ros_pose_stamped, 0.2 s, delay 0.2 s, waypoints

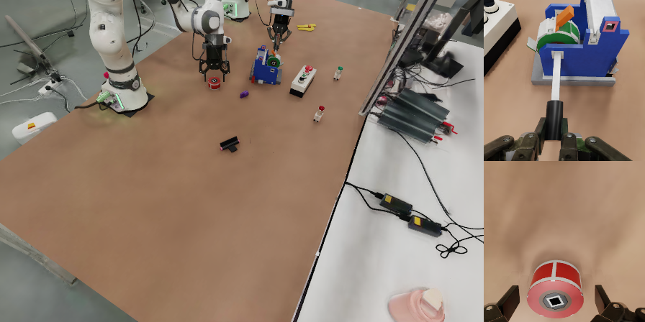R 260 -217 25, 18 -29 -94, 85 53 0, 88. L 424 157 89, 18 -57 -80, -95 -32 2, 20. Camera 859 -1163 863, -24 55 -80, 88 47 6
right_pose: {position: {x: 0.2598, y: -0.2171, z: 0.0252}, orientation: {x: 0.476, y: 0.863, z: -0.083, w: 0.150}}
right_gripper: {position: 0.0878}
left_pose: {position: {x: 0.4242, y: 0.1571, z: 0.0889}, orientation: {x: 0.773, y: -0.549, z: 0.254, w: 0.192}}
left_gripper: {position: 0.0202}

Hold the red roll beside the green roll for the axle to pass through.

right_pose: {position: {x: 0.2612, y: -0.2220, z: 0.0130}, orientation: {x: 0.486, y: 0.857, z: -0.085, w: 0.150}}
left_pose: {position: {x: 0.4244, y: 0.1565, z: 0.0897}, orientation: {x: 0.774, y: -0.548, z: 0.254, w: 0.192}}
left_gripper: {position: 0.0003}
